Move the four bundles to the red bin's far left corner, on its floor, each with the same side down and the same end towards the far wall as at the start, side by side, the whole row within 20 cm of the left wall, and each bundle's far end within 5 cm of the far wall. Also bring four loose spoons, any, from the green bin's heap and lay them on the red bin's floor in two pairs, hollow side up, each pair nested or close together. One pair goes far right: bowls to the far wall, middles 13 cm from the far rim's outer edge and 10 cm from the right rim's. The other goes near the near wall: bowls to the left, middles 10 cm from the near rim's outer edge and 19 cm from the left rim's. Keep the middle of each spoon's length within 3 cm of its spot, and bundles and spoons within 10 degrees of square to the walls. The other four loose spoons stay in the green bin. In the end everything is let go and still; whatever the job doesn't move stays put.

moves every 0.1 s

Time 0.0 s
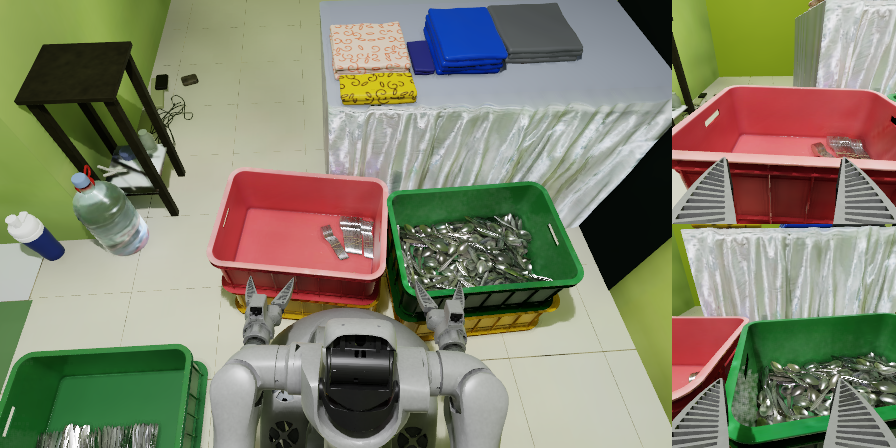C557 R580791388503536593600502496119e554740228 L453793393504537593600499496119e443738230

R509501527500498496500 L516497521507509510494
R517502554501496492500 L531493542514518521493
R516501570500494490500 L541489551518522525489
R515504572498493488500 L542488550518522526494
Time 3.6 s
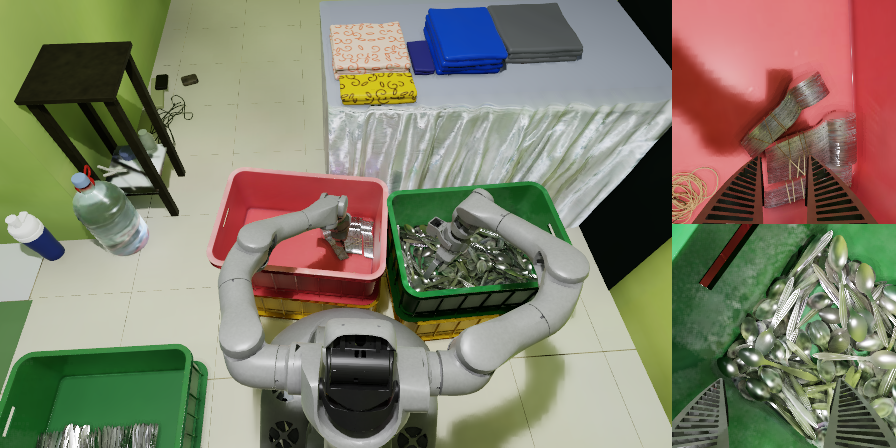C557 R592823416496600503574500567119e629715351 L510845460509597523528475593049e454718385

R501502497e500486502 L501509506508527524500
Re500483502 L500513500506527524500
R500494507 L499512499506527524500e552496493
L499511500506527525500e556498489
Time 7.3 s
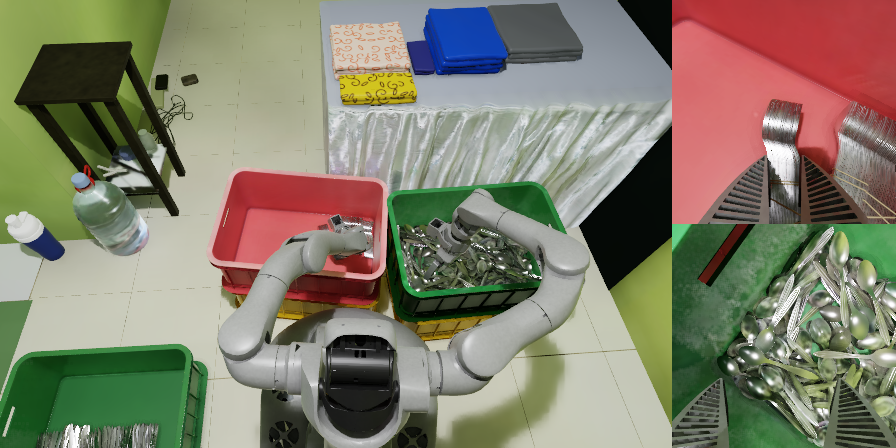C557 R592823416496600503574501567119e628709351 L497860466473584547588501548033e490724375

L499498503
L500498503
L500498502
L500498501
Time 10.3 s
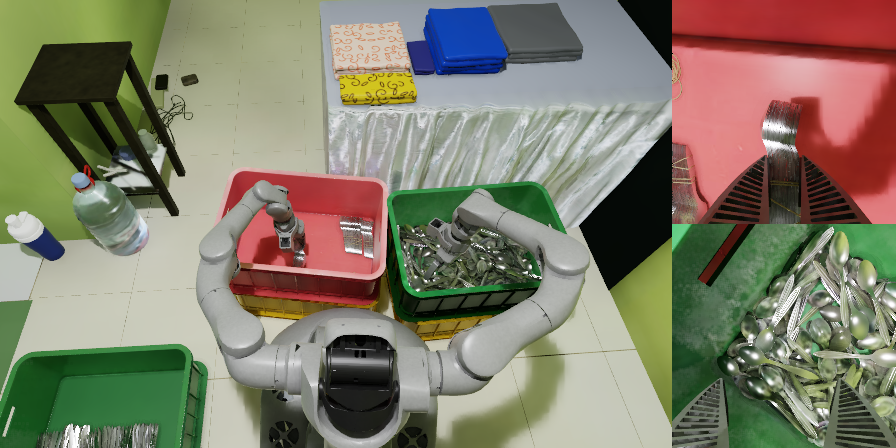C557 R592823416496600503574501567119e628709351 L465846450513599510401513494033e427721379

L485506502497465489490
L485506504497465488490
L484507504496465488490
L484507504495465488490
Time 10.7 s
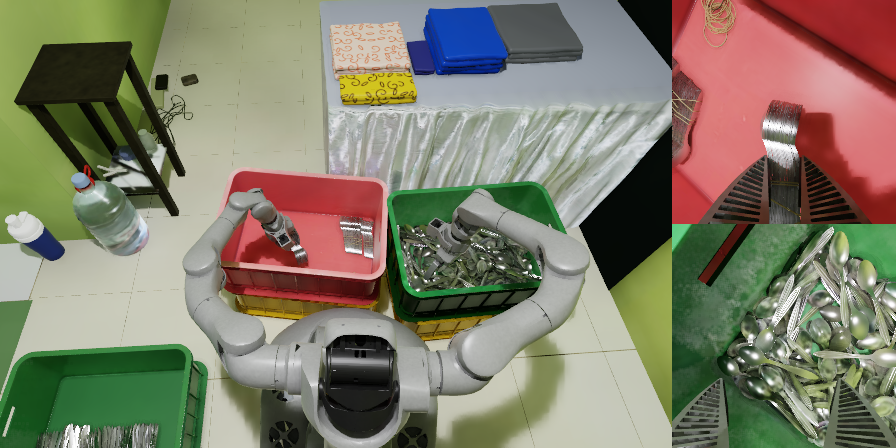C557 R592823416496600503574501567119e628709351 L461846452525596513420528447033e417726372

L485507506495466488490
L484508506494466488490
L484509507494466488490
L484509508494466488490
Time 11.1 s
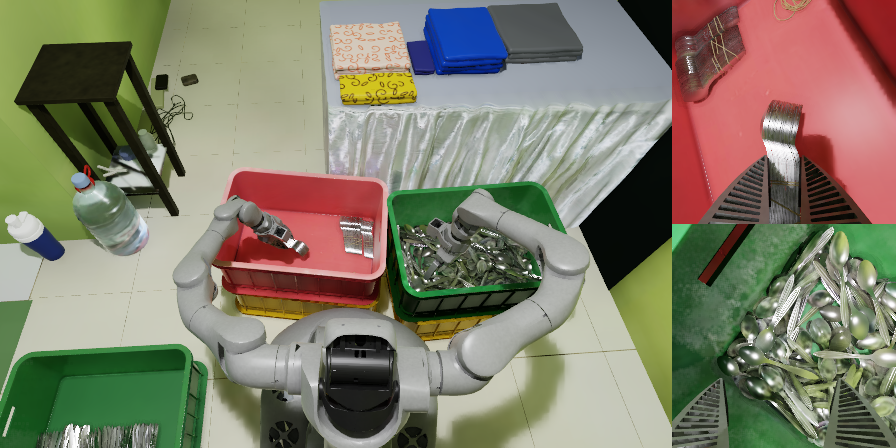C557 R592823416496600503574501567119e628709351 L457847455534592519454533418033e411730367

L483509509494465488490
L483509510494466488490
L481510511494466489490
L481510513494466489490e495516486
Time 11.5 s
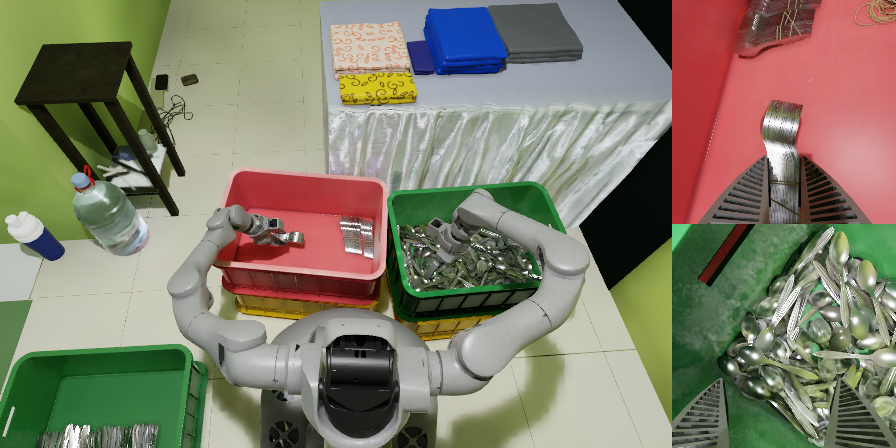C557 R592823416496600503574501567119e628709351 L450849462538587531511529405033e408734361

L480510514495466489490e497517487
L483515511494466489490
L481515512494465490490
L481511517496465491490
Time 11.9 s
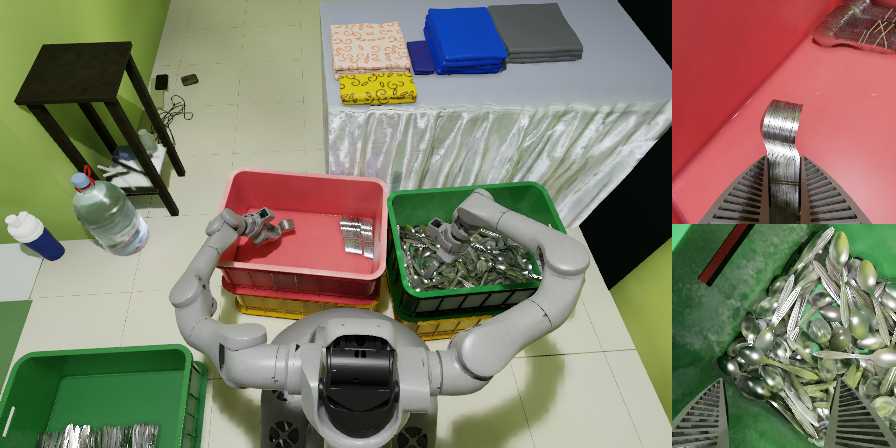C557 R592823416496600503574501567119e628709351 L442851471533584544560517422033e407740358

L480514515496465492490
L480516515496465493490
L479518514496465495490
L480518513496465496490
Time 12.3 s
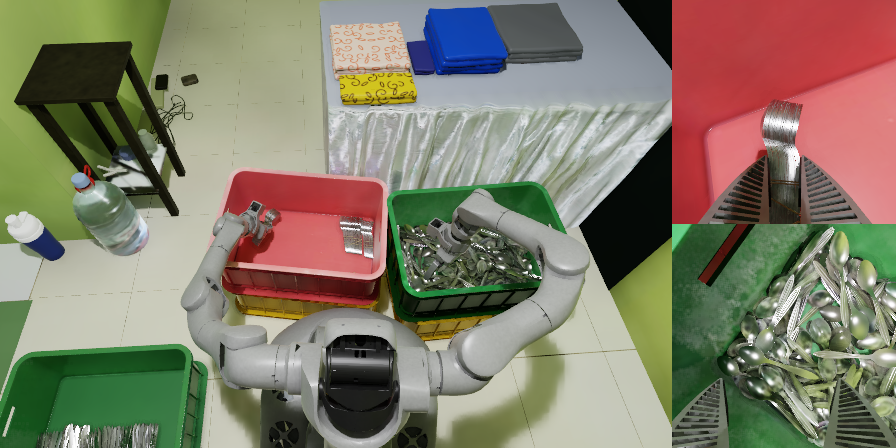C557 R592823416496600503574501567119e628709351 L431854480514583554592509462033e412745359

L483519512498465498490
L485519511498465499490
L499515503498481499490
L511507499498496499490e512507504
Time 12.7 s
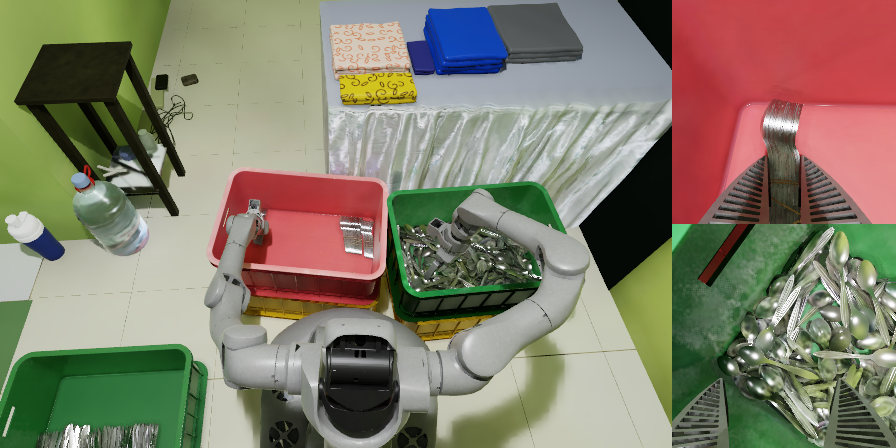C557 R592823416496600503574501567119e628709351 L425859485495584555600507498033e421751363

L505501500
L503504497
L502503497
L500502498
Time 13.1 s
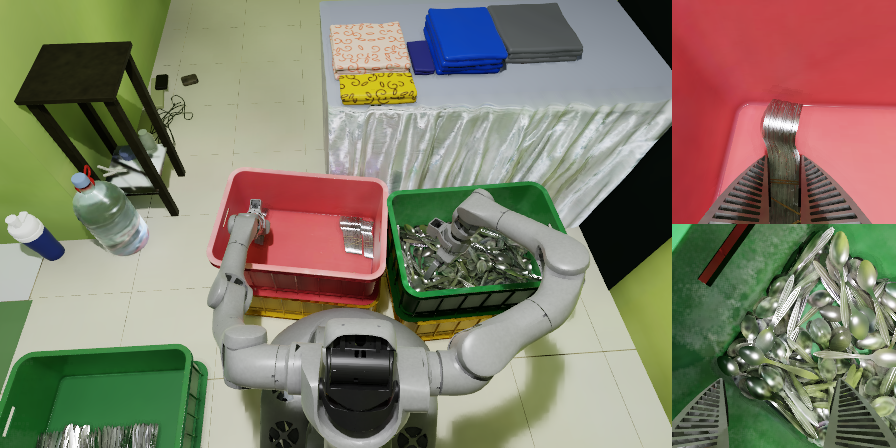C557 R592823416496600503574501567119e628709351 L426860485495584554600507498033e423751363

hold
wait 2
L488503501
L477505503
L473502506
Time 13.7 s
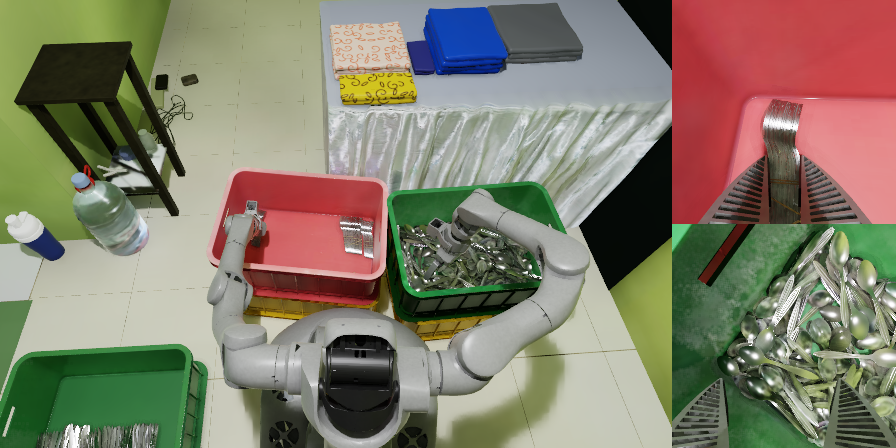C557 R592823416496600503574501567119e628709351 L421862484495585553600507497033e423749365

L475499508
L482499506
L486499505
L493501504
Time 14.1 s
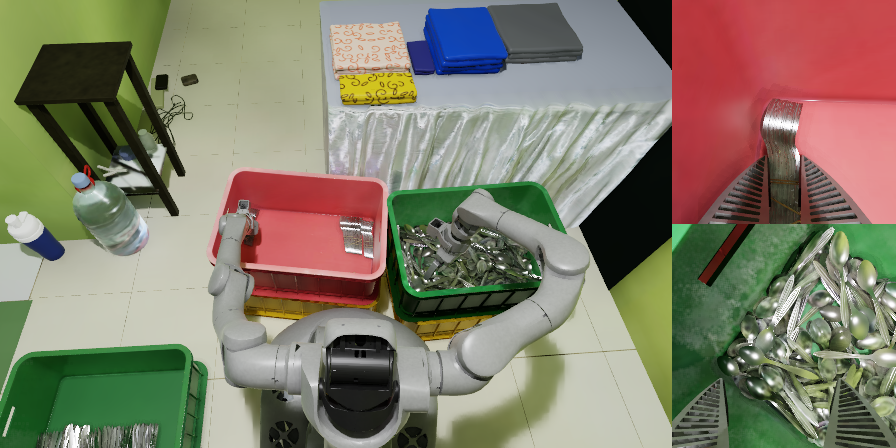C557 R592823416496600503574501567119e628709351 L414863486495584554600507498033e425744369

L495503503e506494507
L498503501
L501503499
L500500500500500500490
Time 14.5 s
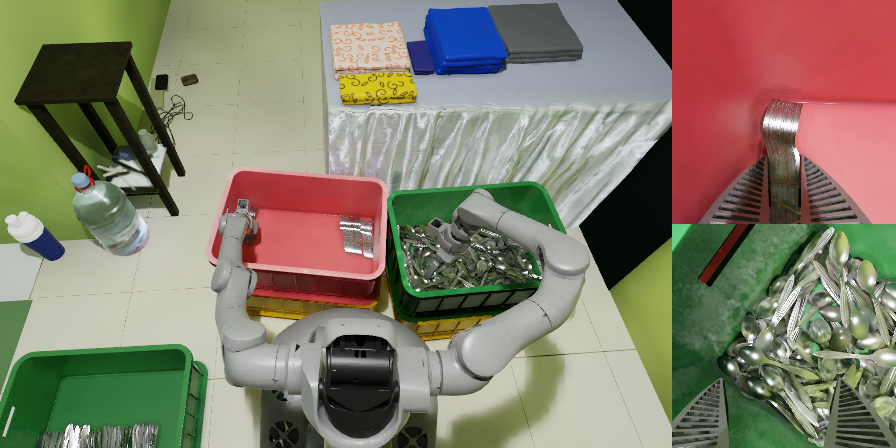C557 R592823416496600503574501567119e628709351 L414863487496584554600507497033e426743371

L500500500
hold
hold
hold
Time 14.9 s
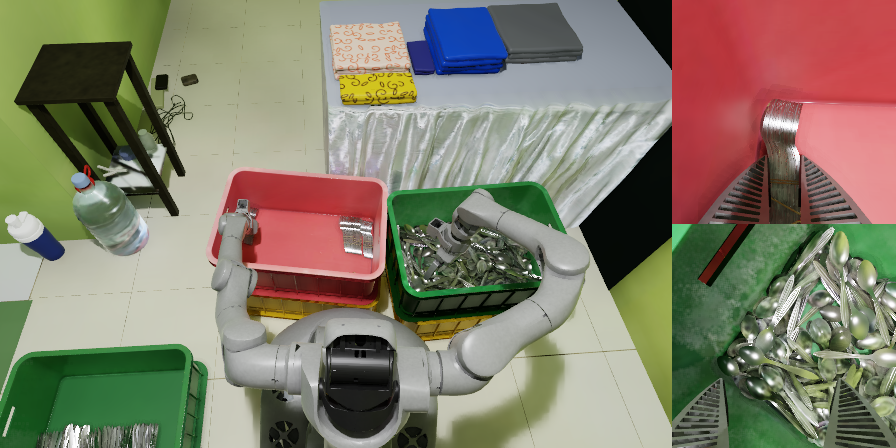C557 R592823416496600503574501567119e628709351 L414863487496584554600506497033e426742371

hold
L499500500500500501514
L500500500500500501507
L500501499500500500506
L499502498
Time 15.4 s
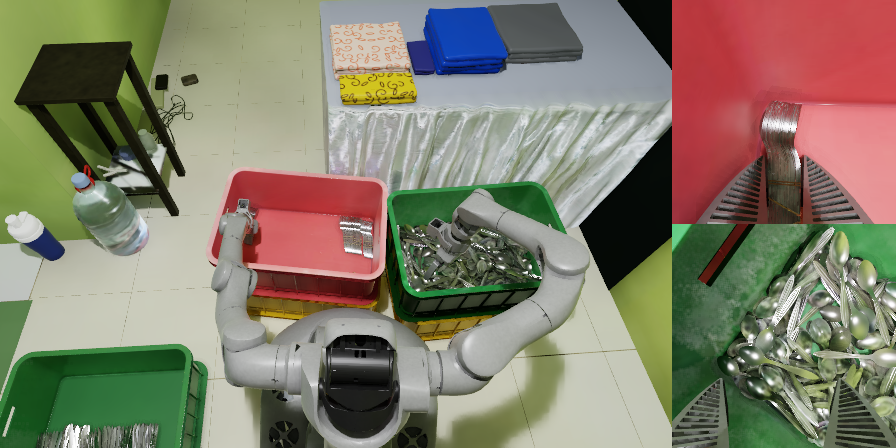C557 R592823416496600503574501567119e628709351 L414863487496584554600507497038e426743370

hold
L501499501
L501490496
L500482489
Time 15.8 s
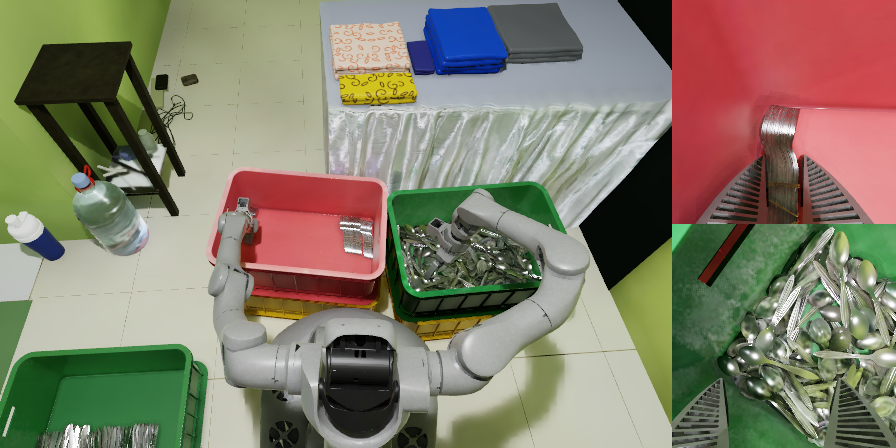C557 R592823416496600503574501567119e628709351 L415859487496583555600506498038e423746367

L516482480499500500505
L534484478499500500505
L558495480499501499510
L572504483499501498508
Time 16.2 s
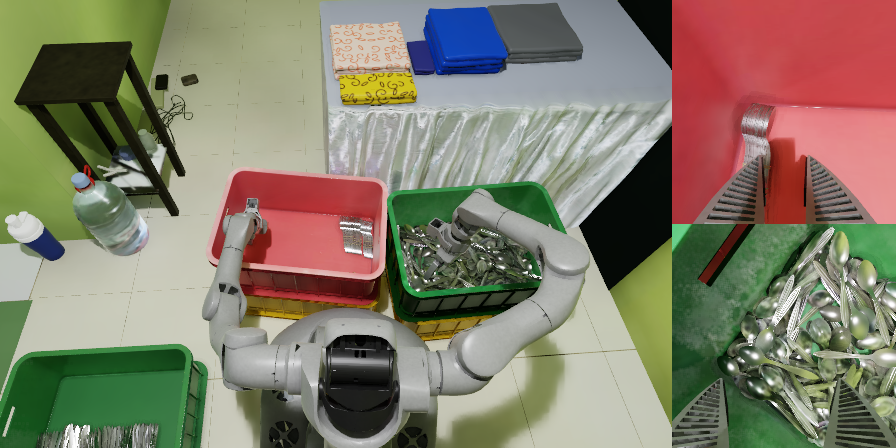C557 R592823416496600503574501567119e628709351 L428853480495583555600507499047e420757356

L582507486499501497511
L582505488499501497508
L582504488499501497511
L582503488500501497508
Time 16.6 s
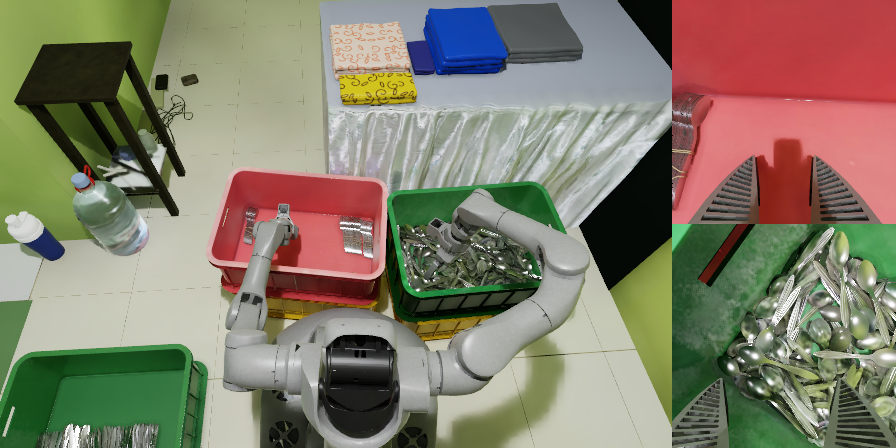C557 R592823416496600503574501567119e628709351 L457854475496584555600505499060e433768353

L583503489500501497511
L581503489500500497508
L580501490500500498511
L580500491500500497508
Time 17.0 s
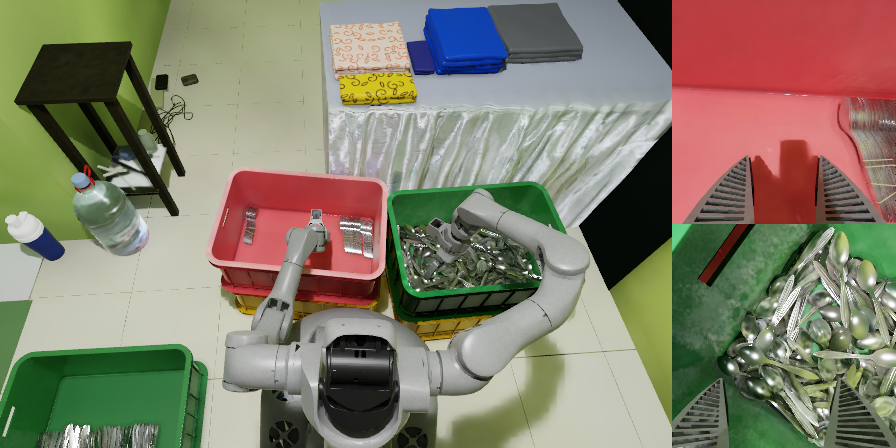C557 R592823416496600503574501567119e628709351 L487855470498584554600503499074e450773352

L578501491500501497510
L574502492500500498507
L560506497
L550508502
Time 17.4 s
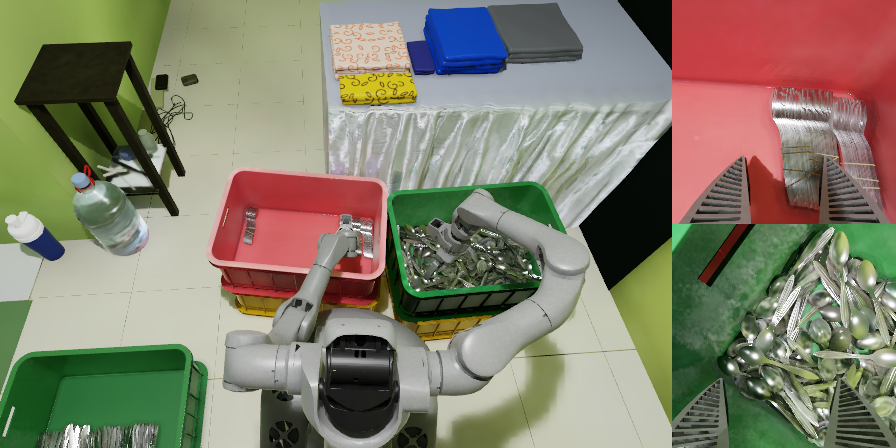C557 R592823416496600503574501567119e628709351 L513857466499584554600501499081e465771353

L526505503
L510499503e501495506
L501498502e496498503
L498499502
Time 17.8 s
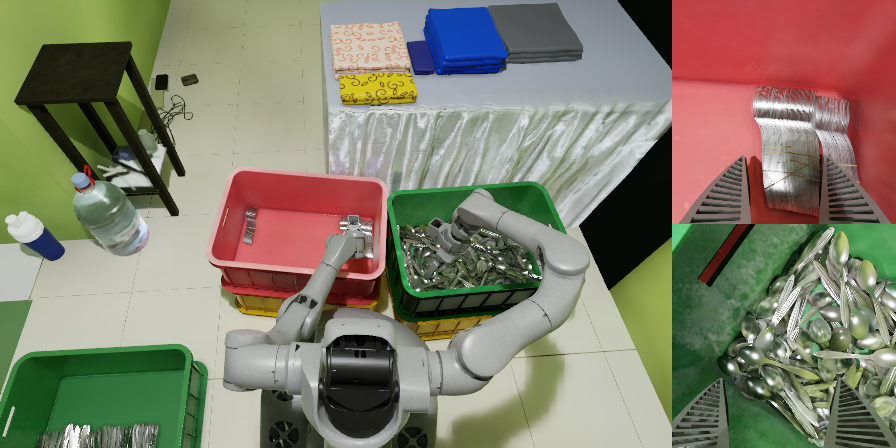C557 R592823416496600503574501567119e628709351 L518858466499584554600501499081e467769356

hold
hold
hold
hold
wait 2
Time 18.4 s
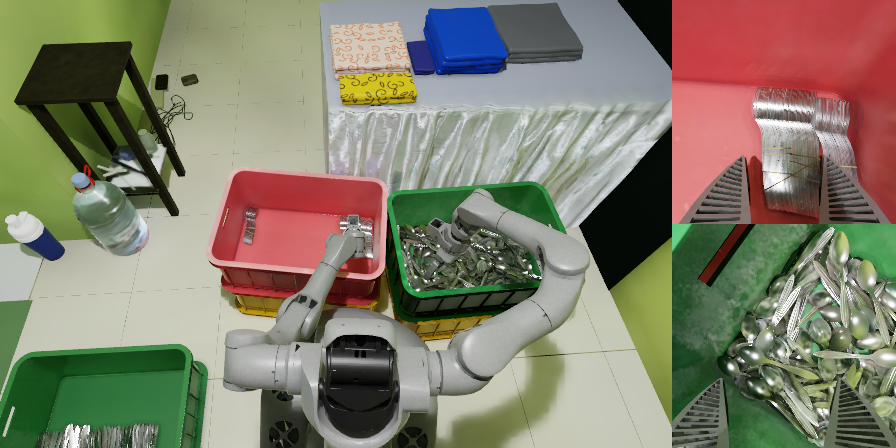C557 R592823416496600503574501567119e628709351 L518858467500584554600501499081e467769356

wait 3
L499503504
L500505508500501499500
L501505511
L500504511
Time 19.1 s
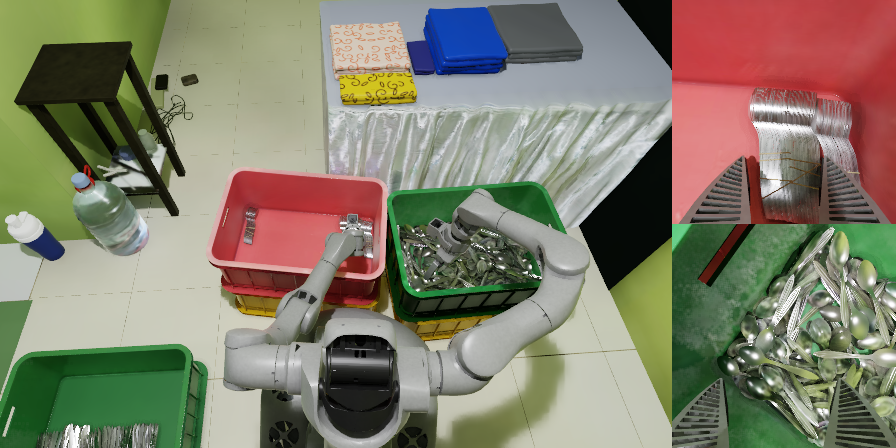C557 R592823416496600503574501567119e628709351 L518860469501584554600500498081e467767359

L500501507
L501499504e496497504
L501499501e496499502
L496499502
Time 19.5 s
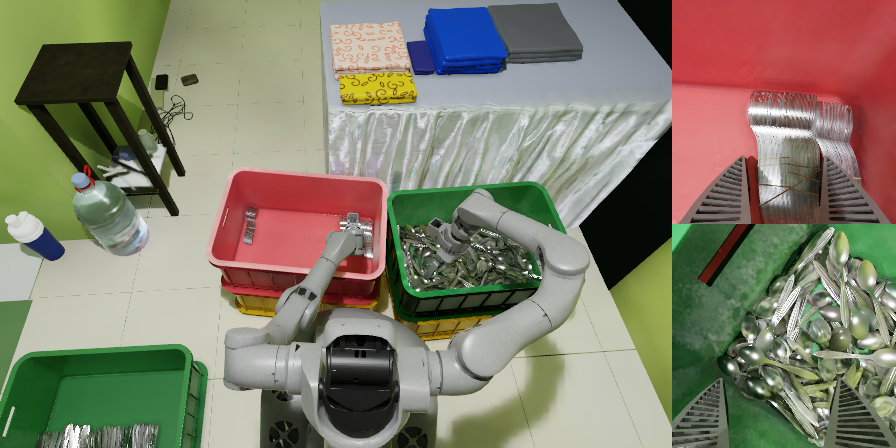C557 R592823416496600503574501567119e628709351 L518860470501584554600500498081e466765361

L499499501
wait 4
L501501500
L502503501
L501505501
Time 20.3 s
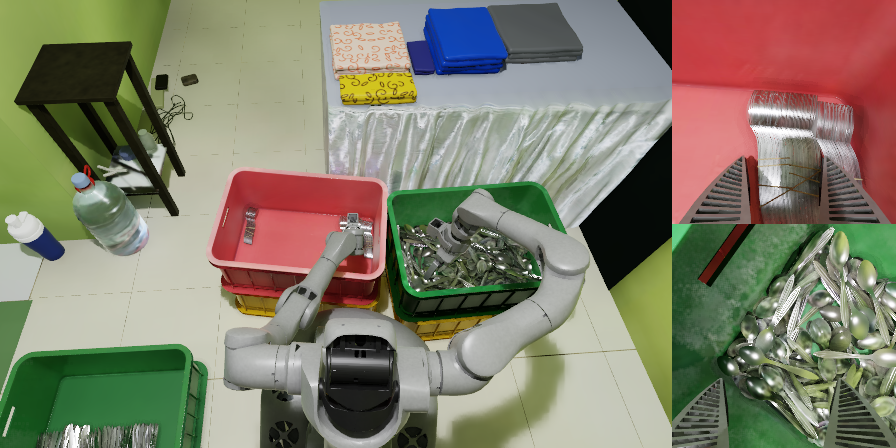C557 R592823416496600503574501567119e628709351 L518861470501584554600500498081e467764361

L501505501
L500504500
hold
L496501501
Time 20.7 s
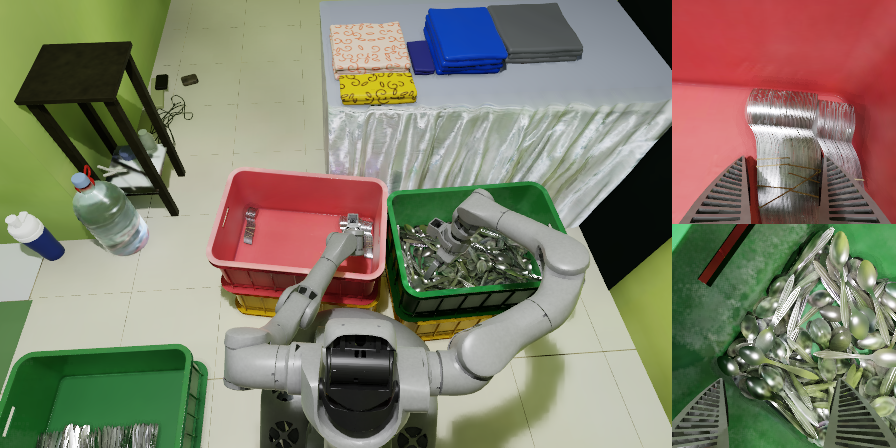C557 R592823416496600503574501567119e628709351 L518862471501584554600500498081e466764362

L492501501
L489501501e488501501
L489503499e487501501
L488501502
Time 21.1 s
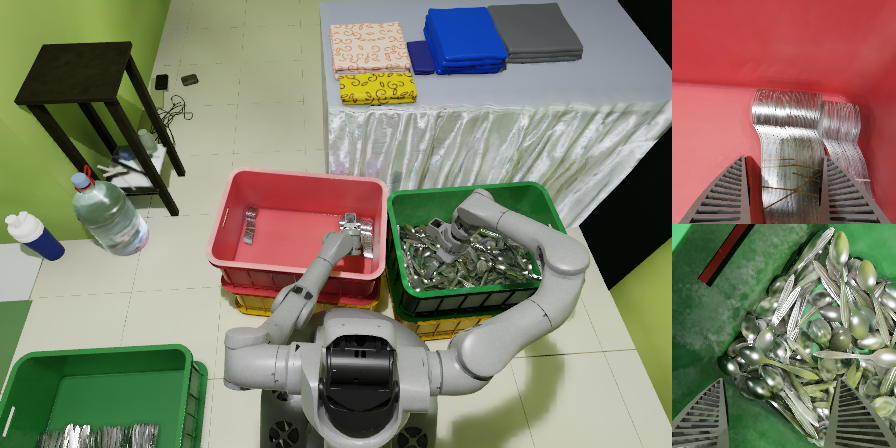C557 R592823416496600503574501567119e628709351 L516862471502584554600499498082e464764362

L492501501
L497502500
L497502499
L497501499
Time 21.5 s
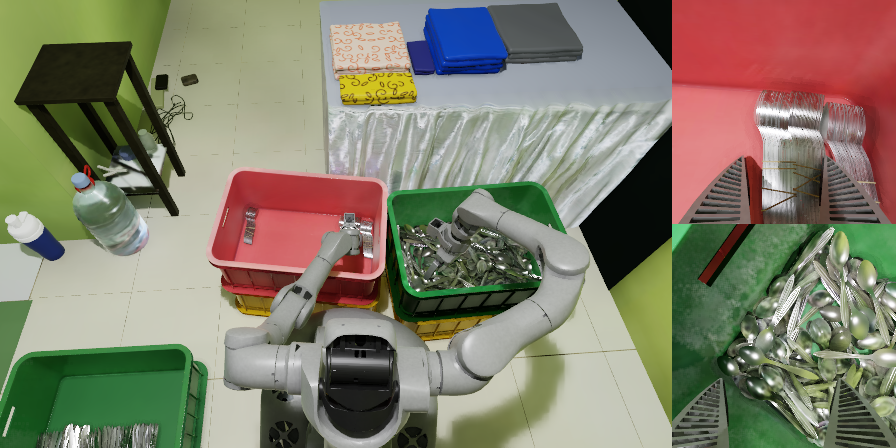C557 R592823416496600503574501567119e628709351 L515862472501584555600500498082e463764362

L498501499
L499502499
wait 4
L502504504
L504507509
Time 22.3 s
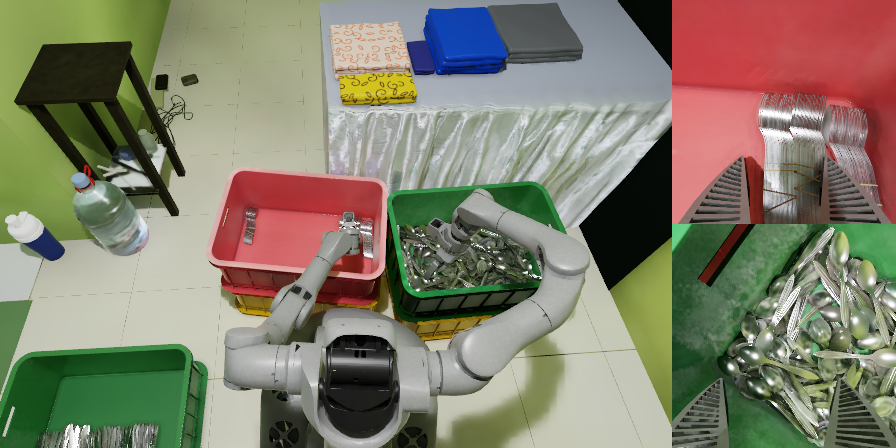C557 R592823416496600503574501567119e628709351 L515861473501583555600500499083e463764362

L500500500
L500500500500500500500
L499505493
L501500496
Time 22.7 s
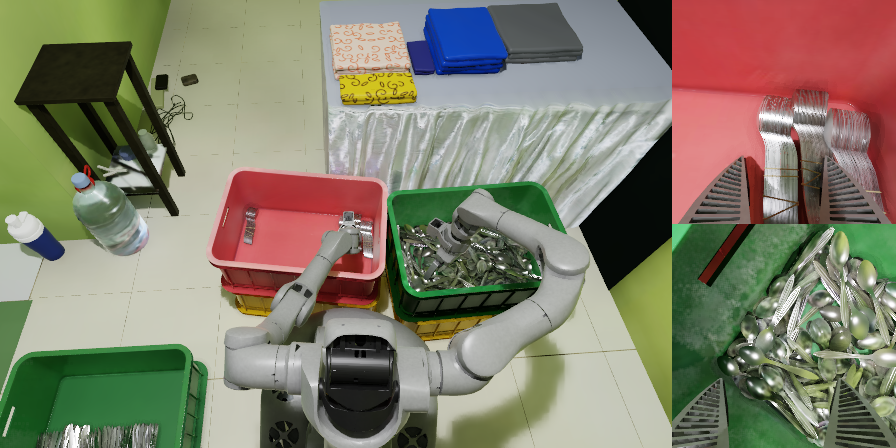C557 R592823416496600503574501567119e628709351 L514861473500583555600500499083e464763363

L500498492
L501498494
L502500497
L503500499
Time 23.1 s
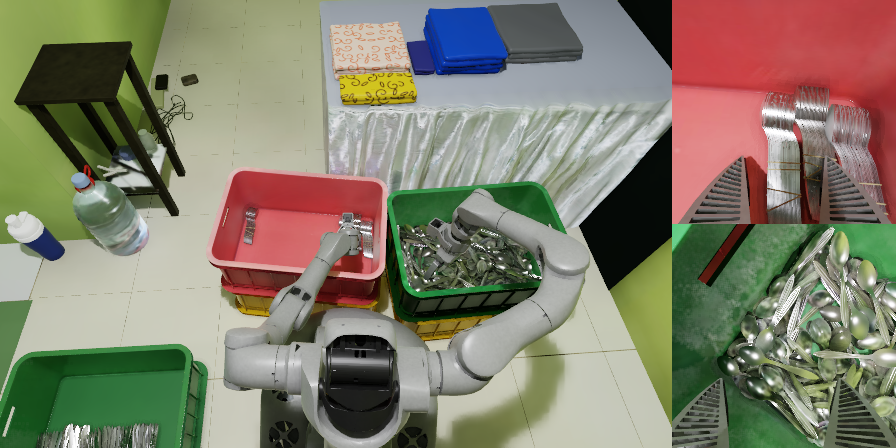C557 R592823416496600503574501567119e628709351 L514861472500583555600500499083e463765362

L503499500
L503499500
L503490498
L502481497
L499487480495502500472
L497497462490504500472
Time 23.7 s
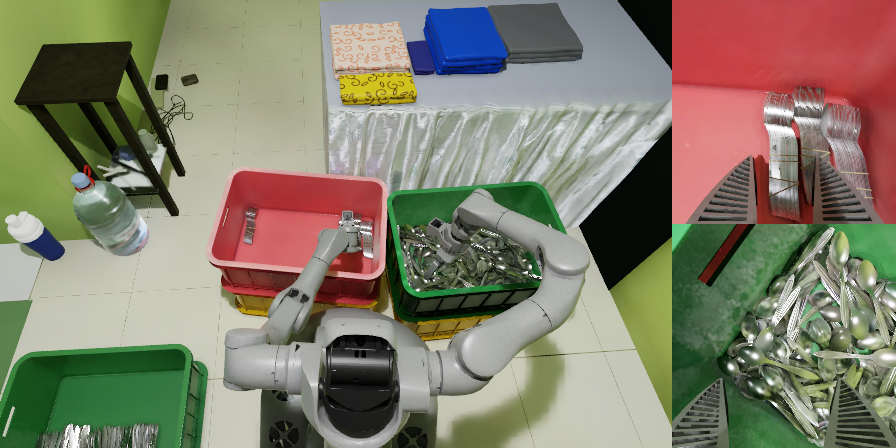C557 R592823416496600503574501567119e628709351 L513856466501586551600500498058e461767359

L498504460491503500482
L499507465495502500495
L501505479
L501503492
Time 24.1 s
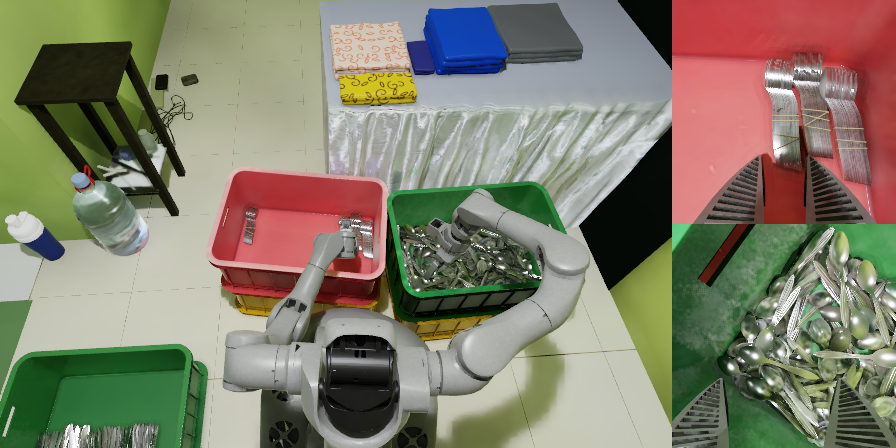C557 R592823416496600503574501567119e628709351 L512858456502589545600500495046e460772353

hold
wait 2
L501508502
L501516504
L499516506
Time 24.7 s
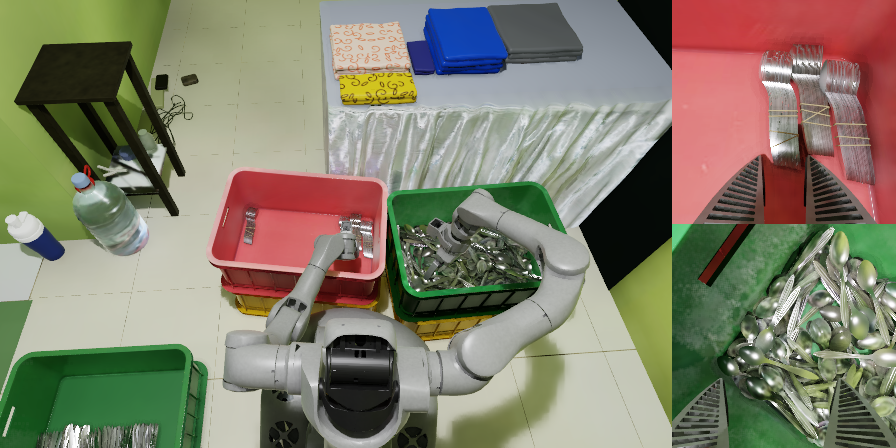C557 R592823416496600503574501567119e628709351 L513861455503589545600499495046e460772354

L498513506
L496509506
L493505505
L488502505
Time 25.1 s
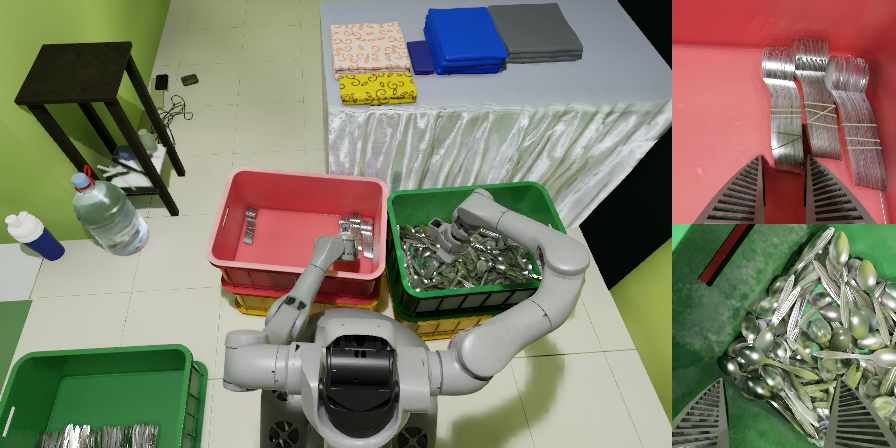C557 R592823416496600503574501567119e628709351 L512865457503589545600499495046e459771355

L500500500
L500500500
L502501501
hold
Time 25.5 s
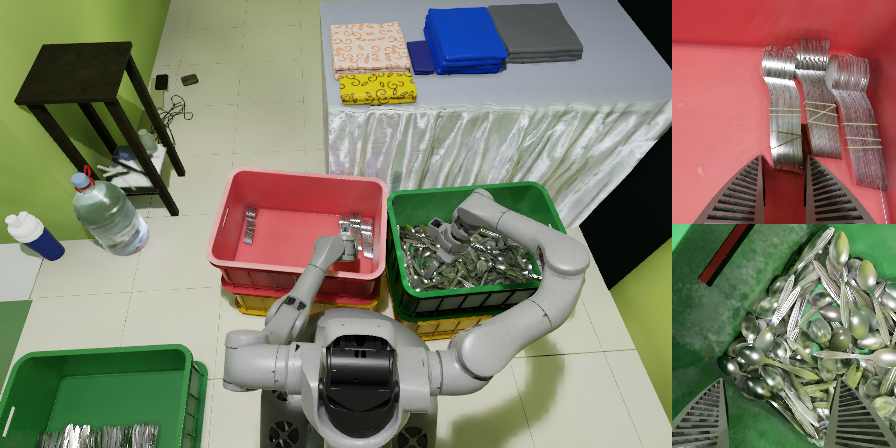C557 R592823416496600503574501567119e628709351 L512865457502589545600500495046e459771355

L502500501
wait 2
L502498501
L502496501
L502497501
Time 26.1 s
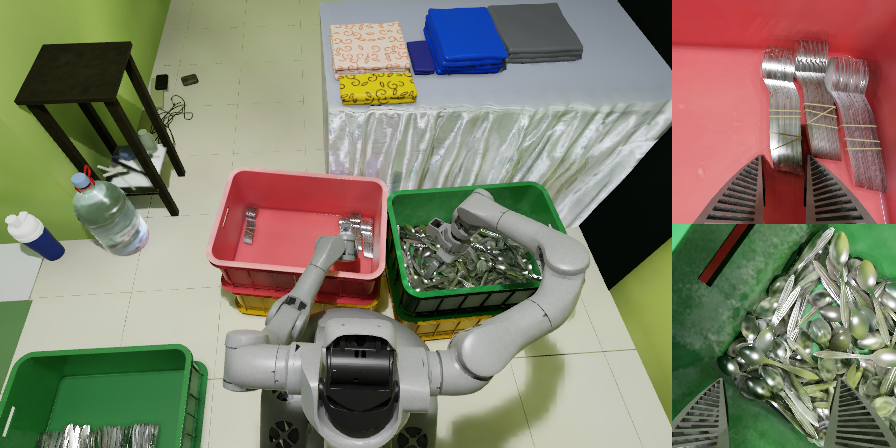C557 R592823416496600503574501567119e628709351 L512865457502589545600500495046e459771355

L502499500
L502499499
hold
L500501504
L497502509
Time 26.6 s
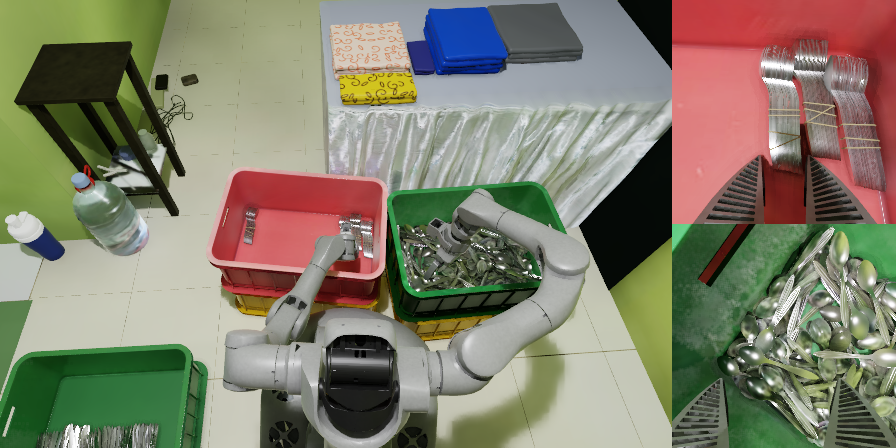C557 R592823416496600503574501567119e628709351 L512865457502589545600500495046e459770356

L492500510
L500500500
L500500500500500500500
L502501499
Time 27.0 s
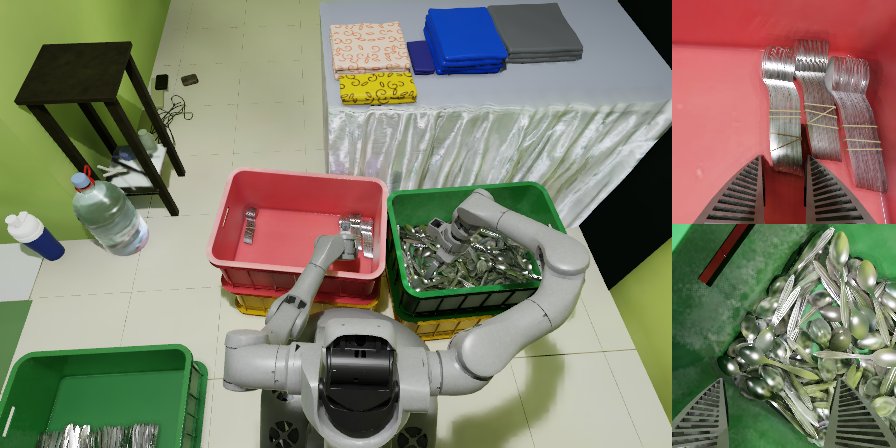C557 R592823416496600503574501567119e628709351 L512865457503589545600499495046e459770356

hold
hold
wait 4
L500498500
L500496500
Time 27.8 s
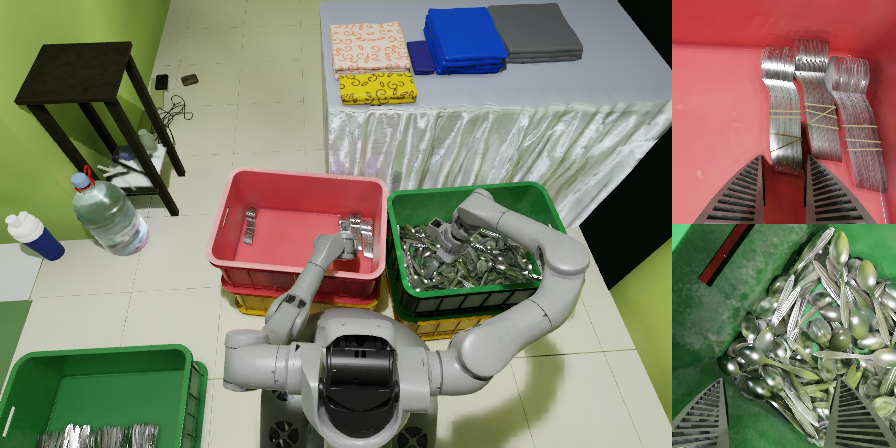C557 R592823416496600503574501567119e628709351 L512865457503590544600499495046e459770357

L499496504
L498498507501499501500
L494499506
L492498505
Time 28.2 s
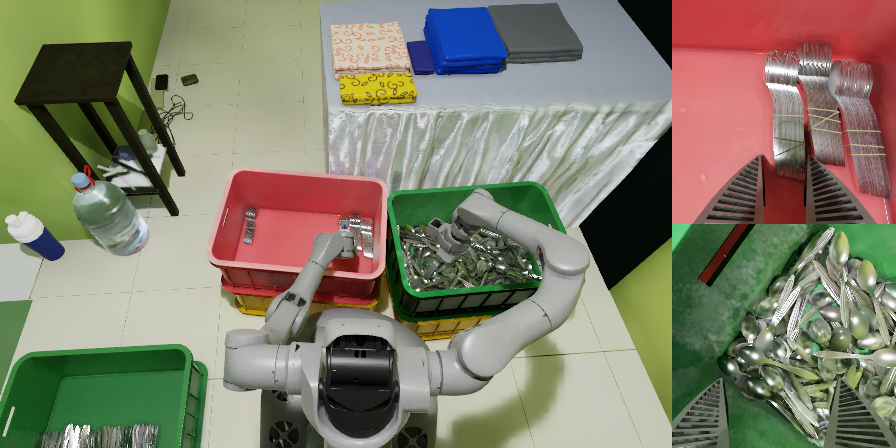C557 R592823416496600503574501567119e628709351 L511864459502590545600500495046e459769357

L489499505
L488499504
L492499502
L497499501
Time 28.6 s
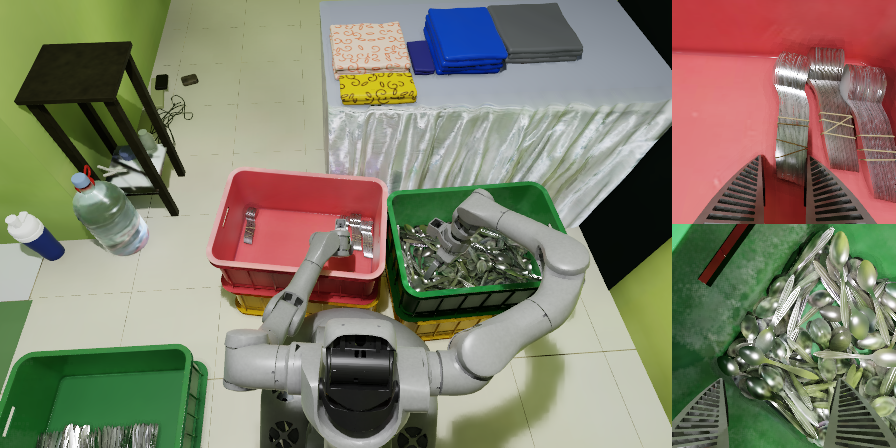C557 R592823416496600503574501567119e628709351 L507864460502589545600500495046e457769358

hold
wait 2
L502499506
L504499512501501501500
L505497522504502501500
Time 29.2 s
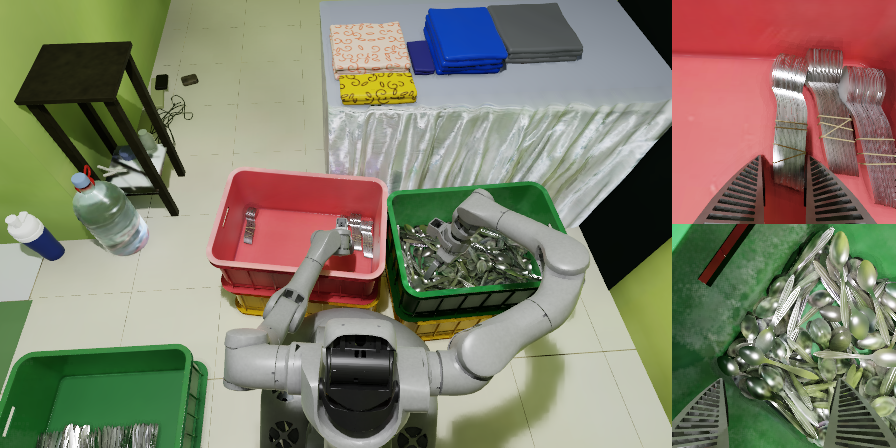C557 R592823416496600503574501567119e628709351 L509865462502589545600500494046e458767360

L504496527507503500500
L501497530508503500500
L499498530508504500500
L499498525505502500500
